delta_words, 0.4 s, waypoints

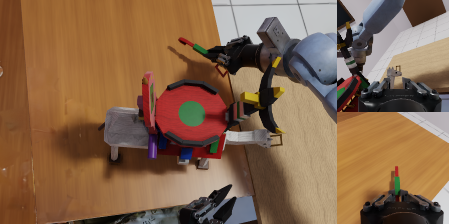R 211 802 455, -51 76 41, 56 -7 82, 12. L 211 680 101, 69 32 66, 43 55 -72, 26. Camera 872, 13 93 35, 99 -14 0

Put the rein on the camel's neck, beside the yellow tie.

R right 69 up 5 near 42 tipaway 20 ccw 20 tipright 21 close 12 L right 0 tipaway 0 open 1
